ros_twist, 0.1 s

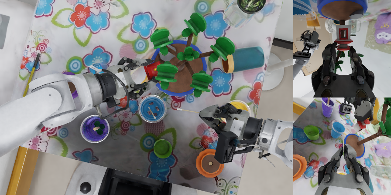R 322 -86 119, 8 91 -40, 88 13 45, 2. L 394 66 160, 52 -77 -38, 83 56 0, 36. Camera 281 65 849, 6 0 -100, 24 -97 2

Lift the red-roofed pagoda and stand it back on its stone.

right_twist: {linear: {x: 0.001, y: -0.004, z: -0.002}, angular: {x: 0.00, y: 0.00, z: 0.00}}
right_gripper: {position: 0.000}
left_twist: {linear: {x: 0.095, y: 0.044, z: -0.027}, angular: {x: 0.00, y: -0.02, z: 0.48}}
left_gripper: {position: 0.025}
